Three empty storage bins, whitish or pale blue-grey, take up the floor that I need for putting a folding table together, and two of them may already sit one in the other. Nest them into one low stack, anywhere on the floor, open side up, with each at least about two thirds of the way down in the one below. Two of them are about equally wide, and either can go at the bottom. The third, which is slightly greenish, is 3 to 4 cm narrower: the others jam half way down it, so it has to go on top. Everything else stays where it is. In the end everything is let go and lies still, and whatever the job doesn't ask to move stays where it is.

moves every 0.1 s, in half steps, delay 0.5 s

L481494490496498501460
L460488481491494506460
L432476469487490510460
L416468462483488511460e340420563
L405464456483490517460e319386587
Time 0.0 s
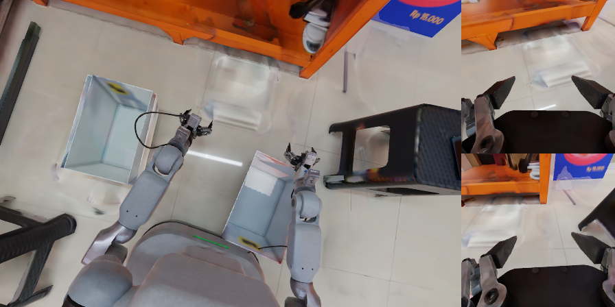C582 R599741285520557580598496479102e574696135 L492747317535561571589502454102e417696185

L400466443480490519466e348376578
L400462443480490519482
L403462446479488517493
L400462449480488514500e424390530
L395460453481488516500e432384525
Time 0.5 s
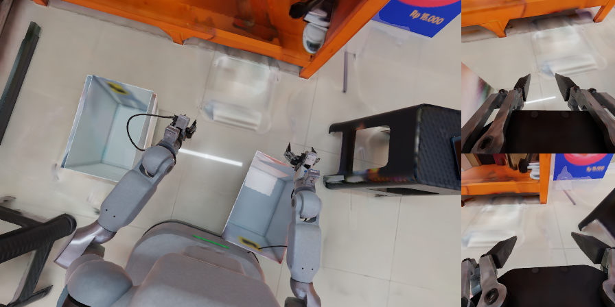C582 R599741285520557580598496479102e574696135 L474742309524573564593503463032e399685191

L402464455481488516500
L413466459482488514500
L432474469487490510500e466402518
L447480480493494509500e473404524
L473490487496498506500
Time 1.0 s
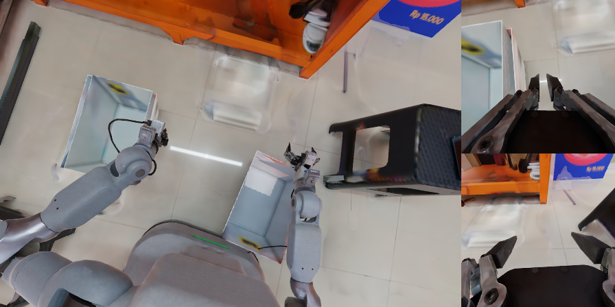C582 R599741285520557580598496479102e574696135 L447734294505587549596509473014e374656202

L493498492
hold
hold
hold
L490516491
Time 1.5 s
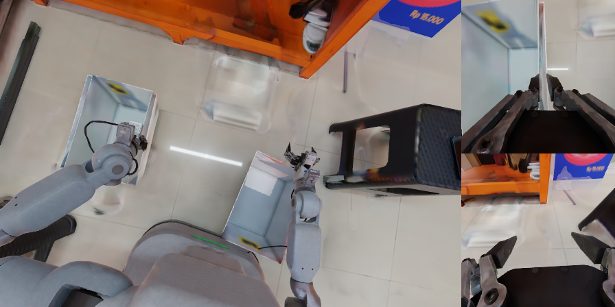C582 R599741285520557580598496479102e574696135 L432728287494592539597515479014e366637205

L481530484
L481548484e495464515
L484556493e497454542
L483552496
L488546496
L493538503499500498495e504504516
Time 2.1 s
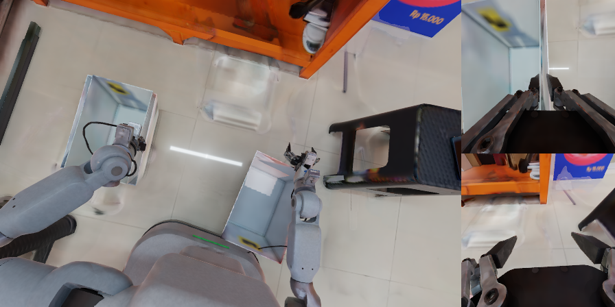C582 R599741285520557580598496479102e574696135 L431730286495592539597515479014e365635205

L494538502499500498495e505502517
L489536504
L494536500
L496522500498500501491
L498508501498500501491e502498510
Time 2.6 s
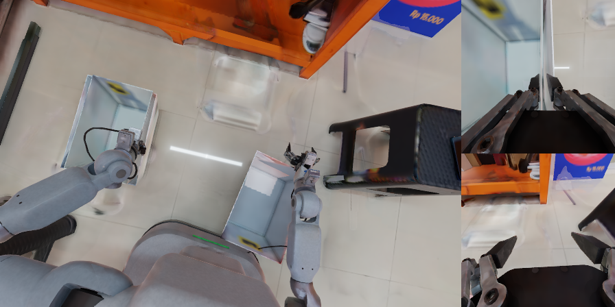C582 R599741285520557580598496479102e574696135 L429742285496592538597513479012e365633208

Le500490511
hold
hold
hold
hold
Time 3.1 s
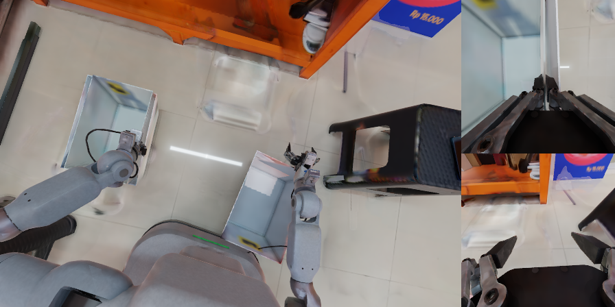C582 R599741285520557580598496479102e574696135 L427749285495592538597514479002e366636209

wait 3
L500490500
L500482500
L499470503
L500462506
L499442509504502505498
L499426509504504505498e525346589
L502402510506504504498e558284613
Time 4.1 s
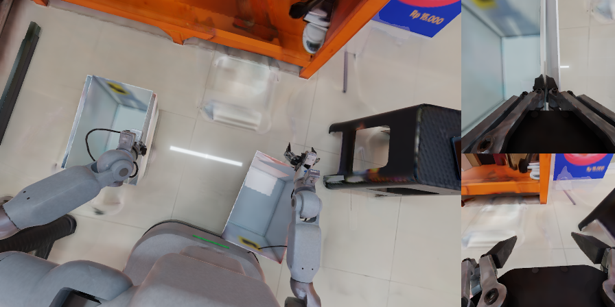C582 R599741285520557580598496479102e574696135 L427748284495593537597514479002e366630212

L498390507505504507498
L497386503502504506498
L501384504
L499380509505502502498
L498380512506502504498
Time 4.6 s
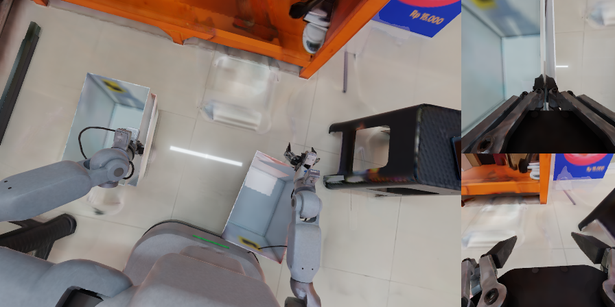C582 R599741285520557580598496479102e574696135 L428733284495593537597513479003e370606222

L499390509505502502498e522422425
L499400509e517440422
L498420512
L496438512506500504498
L496466510
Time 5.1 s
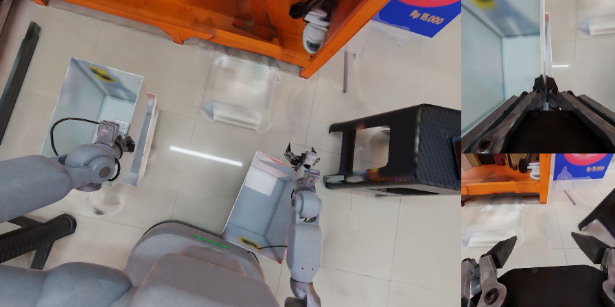C582 R599741285520557580598496479102e574696135 L428705283494593537596515478003e382569222

L497484510
L497492510
L497492510
L496492510
L496494506
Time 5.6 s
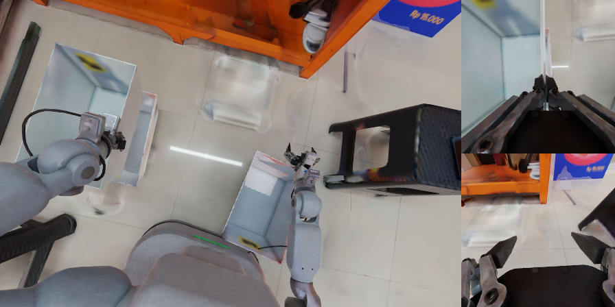C582 R599741285520557580598496479102e574696135 L428689283494592538596516477003e387557209

L496496506
L498496505
hold
hold
hold
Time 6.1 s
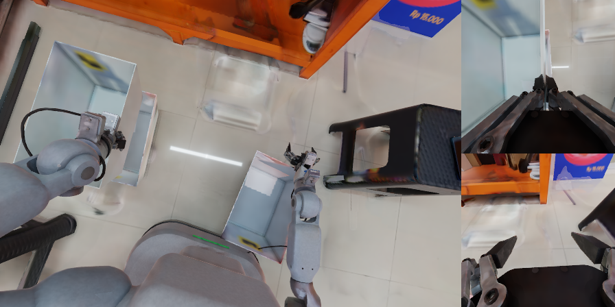C582 R599741285520557580598496479102e574696135 L428689284493592538596516477003e387556209

hold
L517498510
L537496518
L565494528
L582492532
L601488544
L613488552
L618488554e561510600
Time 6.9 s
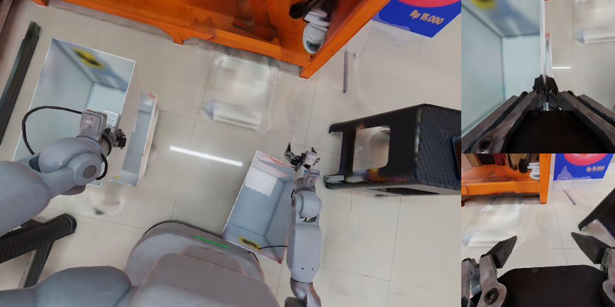C582 R599741285520557580598496479102e574696135 L431688286492592539596518478003e388557213

L616488555e569512593
L618488552
L618488552
L615496556e538578595
L615506556497500499498e523616603
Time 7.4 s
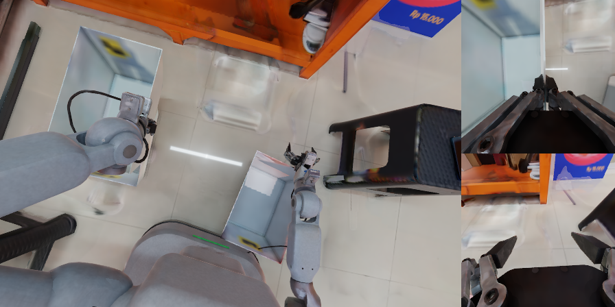C582 R599741285520557580598496479102e574696135 L455684297492592539596518478003e397560233

L618526548496500495498
L617536546496500495498
L604556545e585568563
L591570546
L578590538
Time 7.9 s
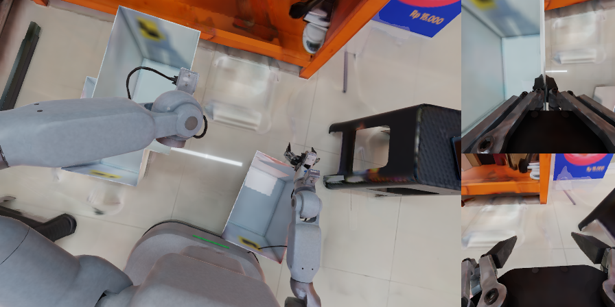C582 R599741285520557580598496479102e574696135 L483682311491591540596519477003e415569255

L568598535e567592538
L550608529e550606534
L541614522
L539614517
L538610519e546596508
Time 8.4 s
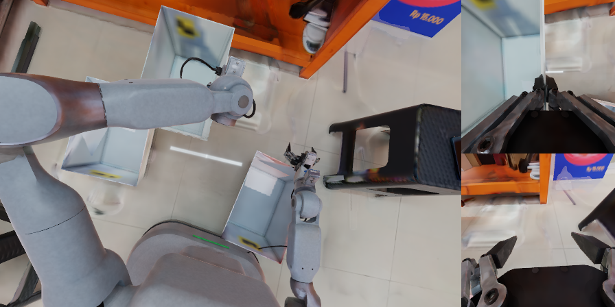C582 R599741285520557580598496479102e574696135 L510696322493592538596517477003e435588271

L531610524e542602503
L530612521
L524604512
L511596513
L494578511
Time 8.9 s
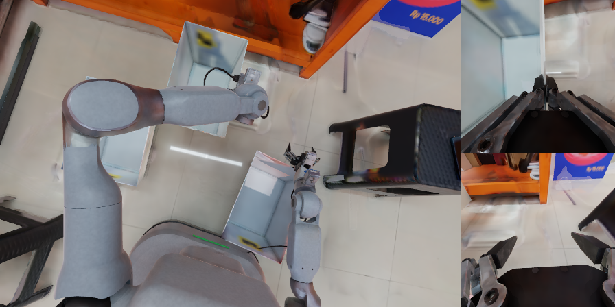C582 R599741285520557580598496479102e574696135 L524723329494592539596517476003e451609276

L486562508
L489544504
L493536503
L492522501
L490510502
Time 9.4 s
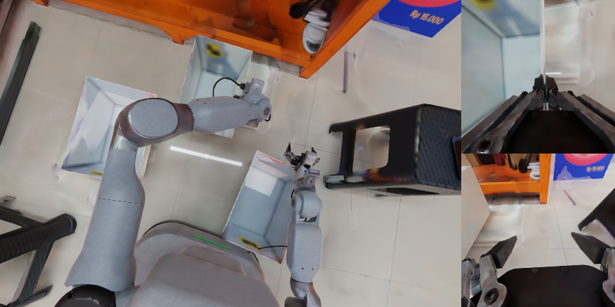C582 R599741285520557580598496479102e574696135 L530747331494592538596516477003e463628275

L491502504500502500523
L493502503500502500523
L493504498498500501517
L494510491
L496508491
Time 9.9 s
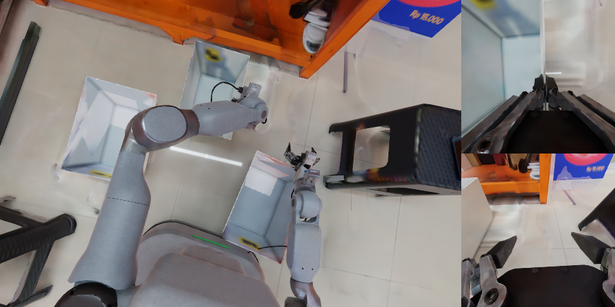C582 R599741285520557580598496479102e574696135 L530754332493592538596516477003e465633274

L499508492
L500506494
hold
hold
hold
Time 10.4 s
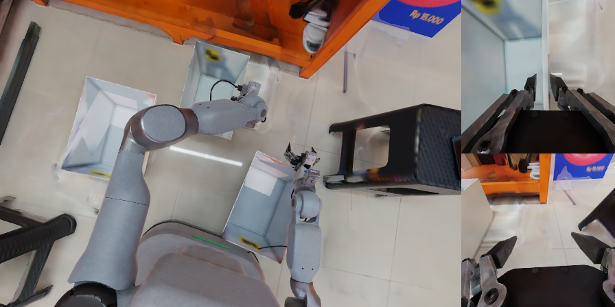C582 R599741285520557580598496479102e574696135 L529753333493592539596517477024e465633274

R518488502 L504476499
R536474503497498503500 L506454500
R567452506497498503500 L515424500
R586434511497498503500 L517410495
R599428510497498503500e612448518 L519428471500502496500
R604424513497498503500e651412511 L515452451499504492500
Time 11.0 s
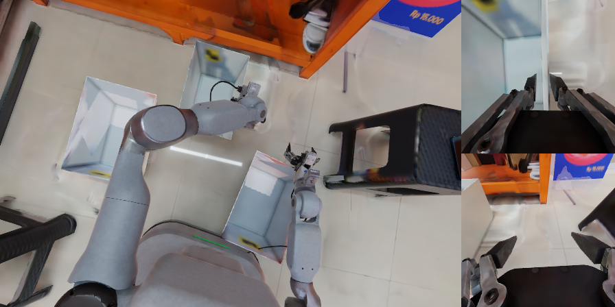C582 R600741285519558579598496479102e577695135 L529753331493592537596517476024e464631274

R602432507494498500500 L510480412494506491535e451492507
R588438510494498502500 L510490390494508491535e450500505
R568454508e578424512 L514496372493510488525
R555466504496498501500e558438509 L511498364493510488508
R524488501 L509496365494510490500
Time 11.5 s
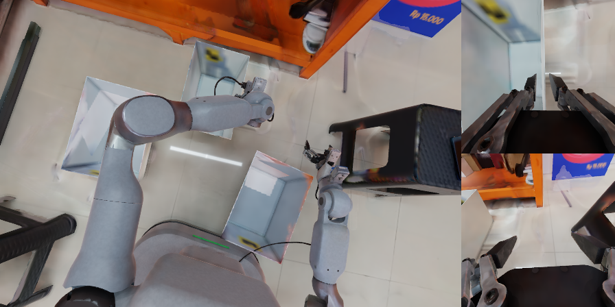C582 R620726287514562578598501482102e595686138 L531737327495593537596514476024e458623276

R511496500 L512496366494510490500
R497504499e521472498 L510496367493508488500
Re527462498 L506496369493508488500e496494500
L506498369493510488500e507492502
L506496369494510490500
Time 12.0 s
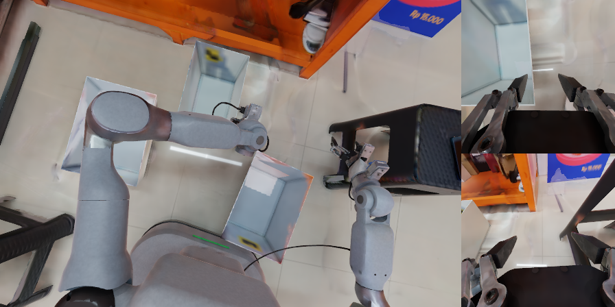C582 R635715288511564576599503483102e616669140 L533735297506594533595504470059e448622277

Re523466499 L507496377494510491500
Re530454499 L506498379494510491500
R506502498 L502498409495506493500e526498500
L500500429496504495500e528490500
Re517472500 L502496471
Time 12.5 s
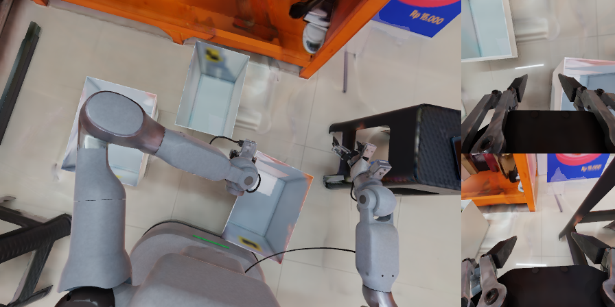C582 R635716288511565576599503484102e619664140 L535734266518594527593492465059e447623277

Re517472500 L501498491
R503500497 L503498503
L501498504
L501498504
hold
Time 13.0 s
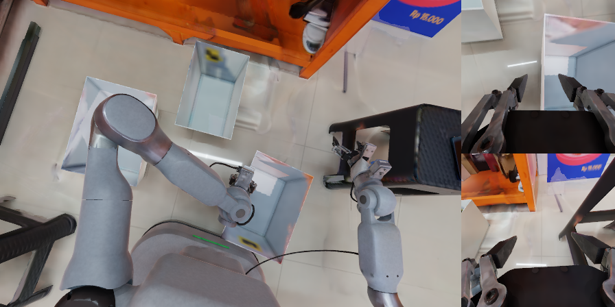C582 R634716288510565576599504484102e622660141 L536734245524594523591486462059e451624277

hold
hold
hold
hold
L504518499
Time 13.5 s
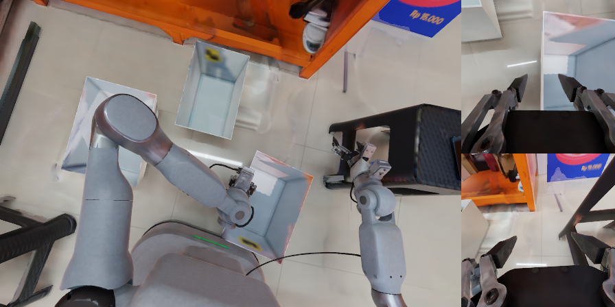C582 R635716288511565575599503483102e623658141 L536734245525594523591486461059e452624277

L505538496
L505558491
L505566491e532526494
L506570493498500501466e536524492
L504570494498500501466
L500562496498498501476
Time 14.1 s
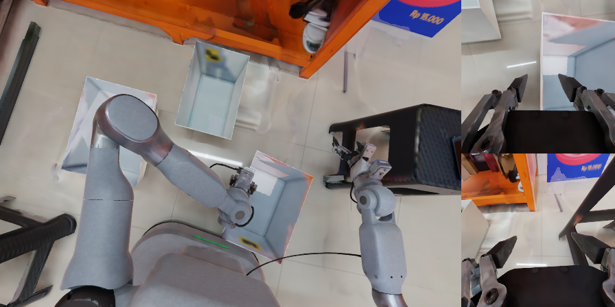C582 R635716288511565576599503483102e624657141 L537737245525594523591485461059e454626276

L502552495500498500493
L501528497501498502473e519510494
L499510496499500503474e514496499
L501500502500500500484
hold
